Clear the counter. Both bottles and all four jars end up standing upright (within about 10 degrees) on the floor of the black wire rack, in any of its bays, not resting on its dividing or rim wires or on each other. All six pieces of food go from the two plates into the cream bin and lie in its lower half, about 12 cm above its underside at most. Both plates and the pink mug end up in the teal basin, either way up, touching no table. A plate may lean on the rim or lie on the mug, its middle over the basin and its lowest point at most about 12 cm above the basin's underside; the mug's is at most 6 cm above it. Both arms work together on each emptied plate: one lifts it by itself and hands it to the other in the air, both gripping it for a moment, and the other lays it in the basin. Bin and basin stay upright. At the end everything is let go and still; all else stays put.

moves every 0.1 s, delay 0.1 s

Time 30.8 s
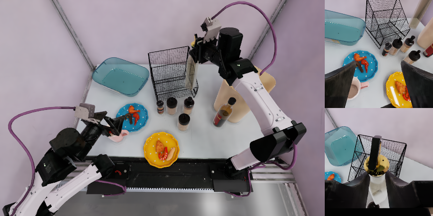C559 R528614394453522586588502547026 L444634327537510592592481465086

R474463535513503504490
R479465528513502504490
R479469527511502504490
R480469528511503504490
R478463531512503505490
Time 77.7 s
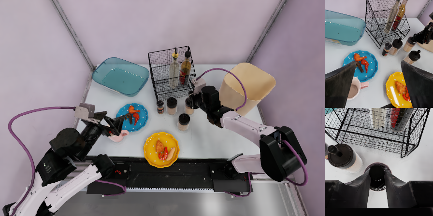C559 R531674373463543582591499542024 L444634327537510592592481465086

R502429507507498504490
R497431505506498503490
R481435504505498503490
R467429506506500503490
R450427510508502505490
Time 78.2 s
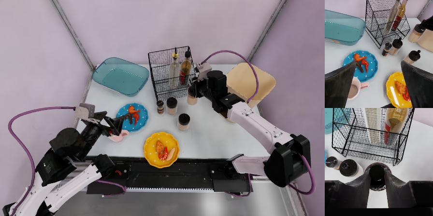C559 R531652376465541584592498540024 L444634327537510592592481465086

R441435511508504505490
R449451514506507505490
R460460518506509505490
R469463521506510506490
R473464527508511506490
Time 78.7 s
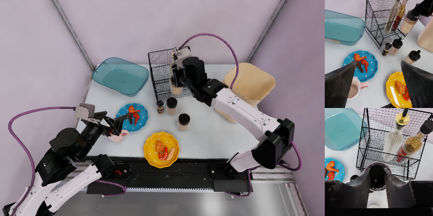C559 R509637381466537586592495539024 L444634327537510592592481465086

R472463532509510508490
R472464535510509508490
R475469539509509508490
R478472541510508508490
R482474536509507508490
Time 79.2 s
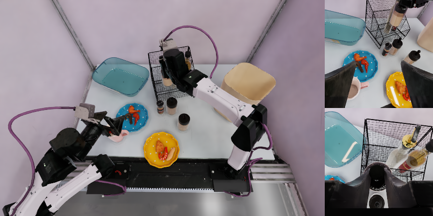C559 R497635393475533591595493529024 L444634327537510592592481465086

R486477530509506508490
R490476526509505509490
R493474522509504509490
R495473519510503510490
R496472516510502511490
